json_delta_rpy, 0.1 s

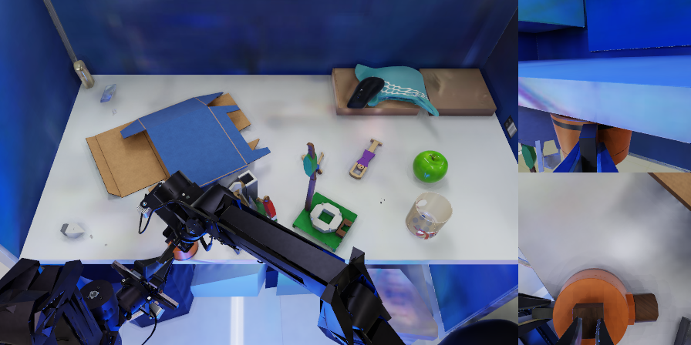R 390 149 69, 29 38 -88, 81 -59 2, 9. L 352 179 19, 78 -56 -26, 58 81 0, 9. Camera -6 3 854, 57 -3 -82, -6 -100 0

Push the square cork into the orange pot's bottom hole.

{"right": {"position": {"x": -0.3, "y": 0.1, "z": -2.6}, "grip": 0.09}, "left": {"grip": 0.00}}
